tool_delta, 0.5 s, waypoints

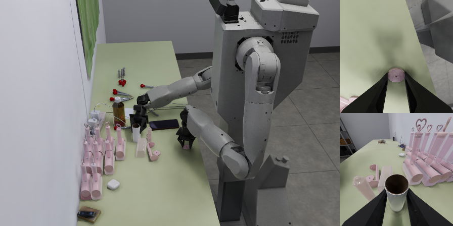R -180 1278 1699, -12 23 -97, -99 1 12, 41. L 91 1335 1640, 0 100 1, 92 0 -38, 38. Camera 1347, 0 56 83, 100 0 0

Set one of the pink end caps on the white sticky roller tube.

R547500490500500500495 L500500500500500500496
